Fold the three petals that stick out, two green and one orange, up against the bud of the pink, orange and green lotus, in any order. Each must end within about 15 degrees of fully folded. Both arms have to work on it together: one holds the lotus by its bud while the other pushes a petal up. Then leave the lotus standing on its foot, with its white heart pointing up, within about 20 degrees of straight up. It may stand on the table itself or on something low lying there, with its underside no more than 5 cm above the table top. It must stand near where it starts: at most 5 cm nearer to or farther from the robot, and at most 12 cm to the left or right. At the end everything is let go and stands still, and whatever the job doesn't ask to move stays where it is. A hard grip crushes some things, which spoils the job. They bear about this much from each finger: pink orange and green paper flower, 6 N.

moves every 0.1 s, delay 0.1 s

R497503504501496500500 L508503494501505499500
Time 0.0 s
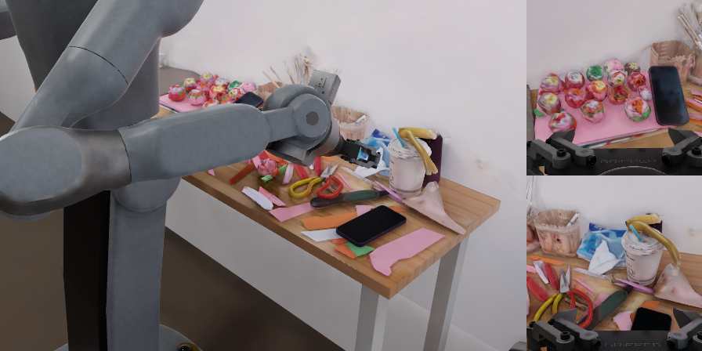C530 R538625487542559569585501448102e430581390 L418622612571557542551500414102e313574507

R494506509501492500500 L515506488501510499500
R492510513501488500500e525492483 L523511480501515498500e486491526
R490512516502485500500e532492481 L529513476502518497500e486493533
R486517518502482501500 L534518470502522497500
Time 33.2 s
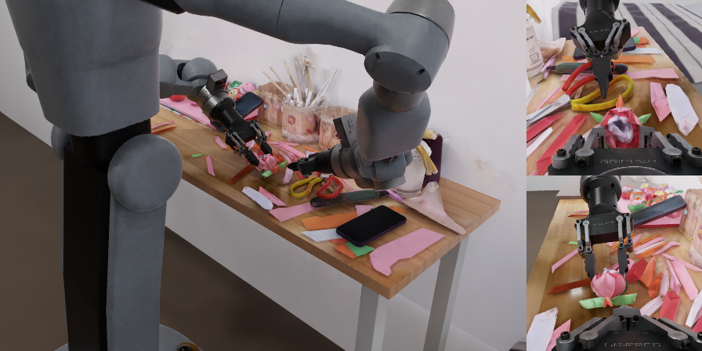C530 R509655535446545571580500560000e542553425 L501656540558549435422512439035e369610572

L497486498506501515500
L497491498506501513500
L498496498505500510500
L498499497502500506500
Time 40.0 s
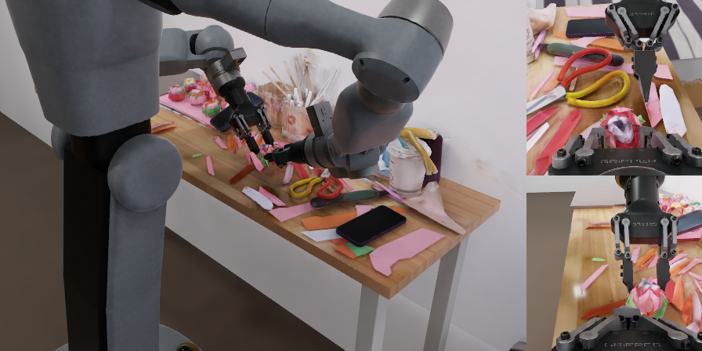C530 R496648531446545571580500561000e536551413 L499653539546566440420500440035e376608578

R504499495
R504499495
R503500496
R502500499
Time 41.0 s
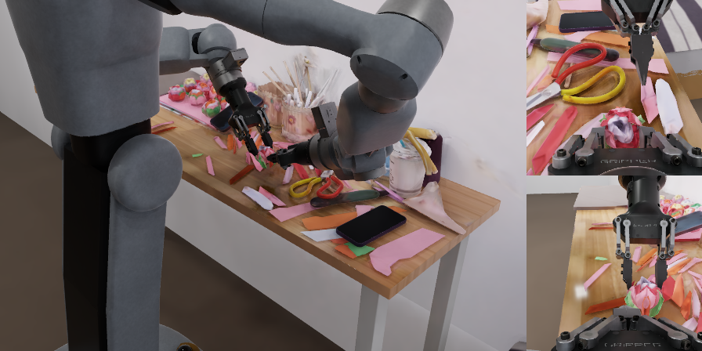C530 R500646525446545571579500561000e535549410 L498654540538573443416501446035e381606582

R519498479499500500540 L501509502513510507500
R514499486500500499540 L499508501509507505500e521485520
R512499488500501499540 L501507501507505504500e517484519
R510498488500501500529 L498511504508504504500
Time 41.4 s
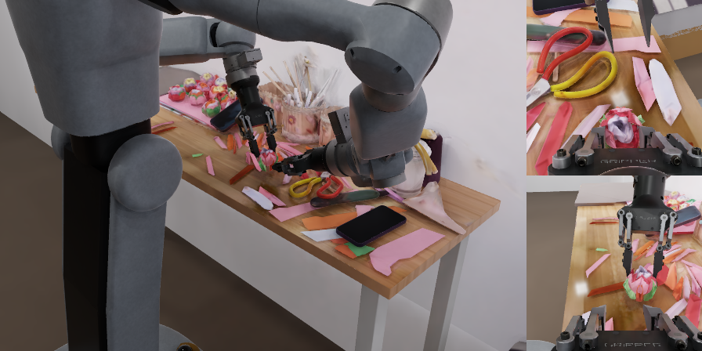C530 R505645519446545571579500561053e533546406 L498657540526583450410501456035e391601589

R510499489500501500517 L499509503507504503500
R508499492500500500505 L500507501505504503500
R506500493 L501505502504503503500e513488511
R505500495 L501505502503502502500e511487512
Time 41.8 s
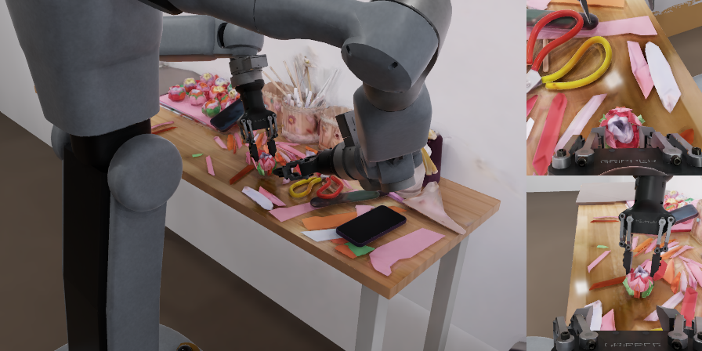C530 R508645515446545571579500561070e532544404 L498660539519587455408500461035e396598592

R503500497 L500506504
R502500499 L499507503
L499507502
Re497503497 L500507502
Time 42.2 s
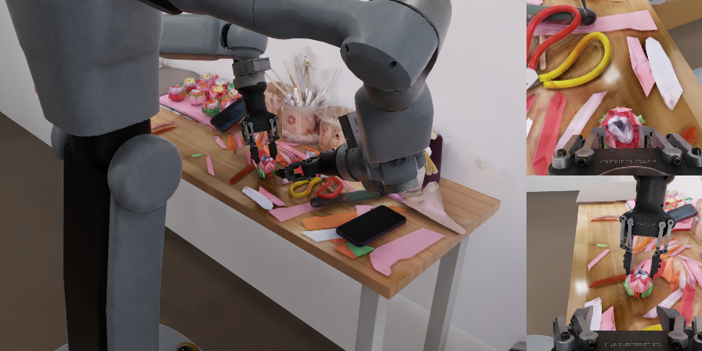C530 R509645514446546571579500561070e532544404 L498662540518588456408500462035e398596594

Re497503497 L500504502e501495505
L500502501e501494506
L500501503
L500500502
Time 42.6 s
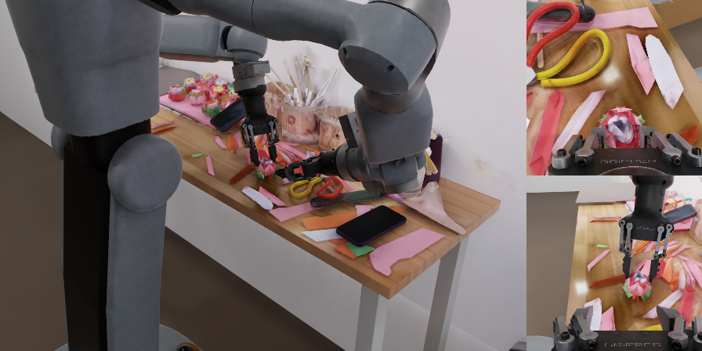C530 R509645514446545571579500561070e531545404 L498663540518588456408500462035e398595595

L500500502
L500500502
hold
hold
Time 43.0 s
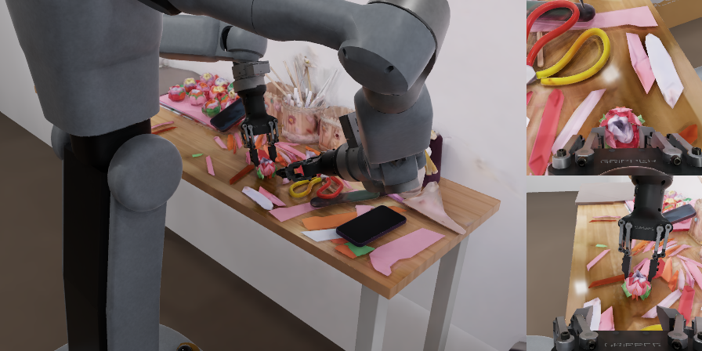C530 R509645514446545571579500561070e531545403 L498663540518588456408500462035e398595595

hold
L501500500500500500524
L501500500500500500524
L500500500500500500517
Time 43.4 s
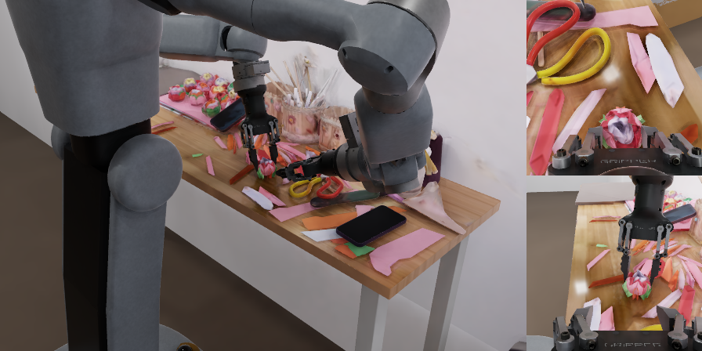C530 R509645514446545571579500561070e531545403 L498663540518588456408500462054e398595595

L500500500500500500505
hold
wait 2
L498489505
L496478511
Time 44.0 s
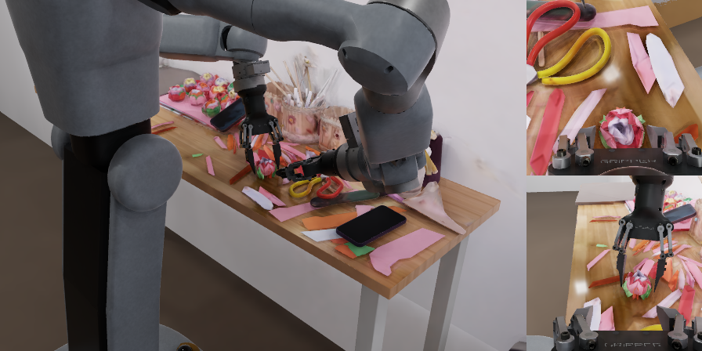C530 R509645514446545571579500561070e531545403 L497662541518588456408499462058e397593597

L494463520500500499512
L492454523500500499512
L496469515501500499509e496479519
L500489504e501487510
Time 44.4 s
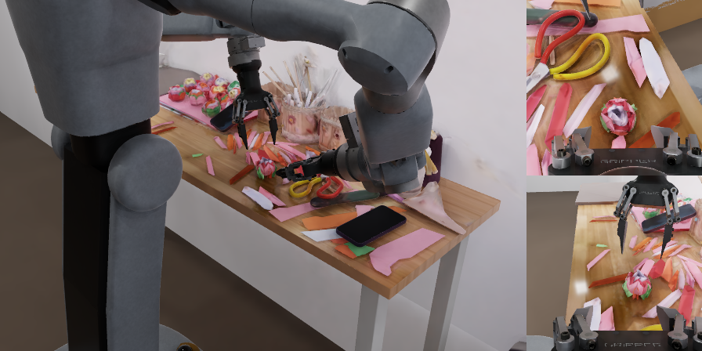C530 R509645514446545571579500561070e531545403 L496647548519588456408501461069e395588601

L498501499
hold
hold
hold
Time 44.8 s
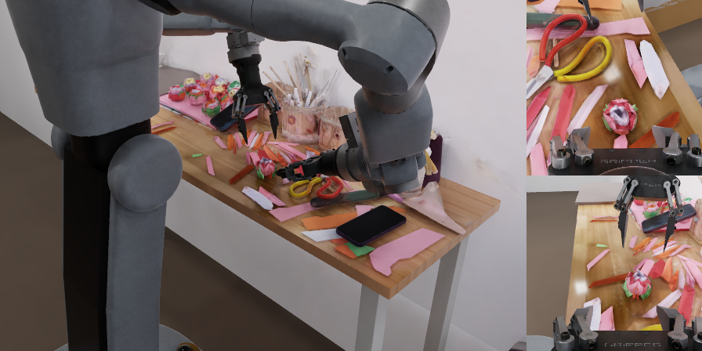C530 R509645514446545571579500561070e531545403 L495648548519588457408500462070e395586603

hold
hold
hold
hold
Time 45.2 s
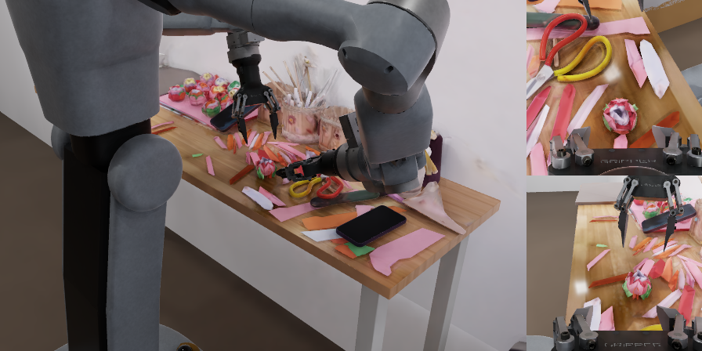C530 R509645514446545571579500561070e531545403 L495648548519588457408501462070e395586603

hold
hold
hold
hold
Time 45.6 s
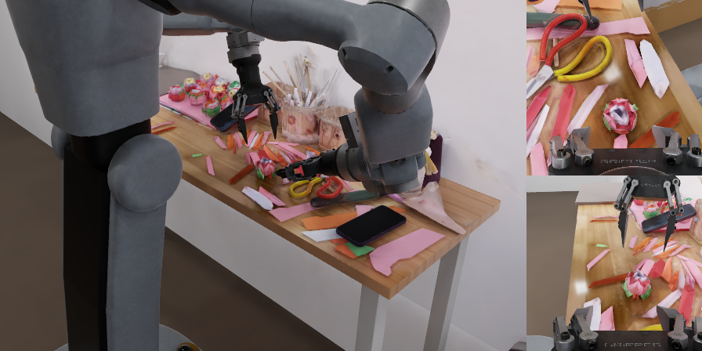C530 R509645514446545571579500561070e531545403 L495648548519588457408501462070e395586603

hold
hold
hold
hold
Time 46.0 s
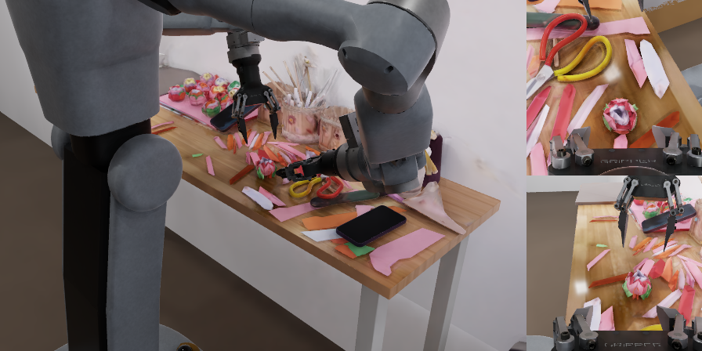C530 R509645514446545571579500561070e531545403 L495648548519588457408501462070e395586603

done
